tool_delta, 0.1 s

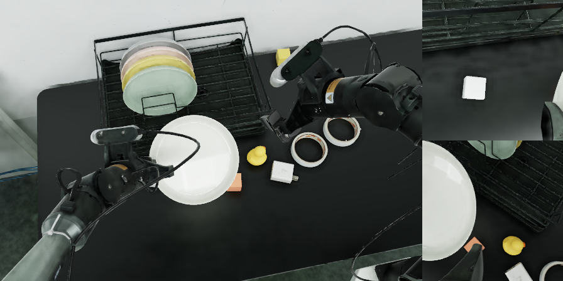R 132 596 345, -41 81 41, 70 0 72, 100. L -122 734 277, 25 83 50, 96 -27 -3, 4. Camera 934, 0 91 41, 100 0 0

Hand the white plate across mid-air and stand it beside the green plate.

R510489514503497496500 L527519489501512501496
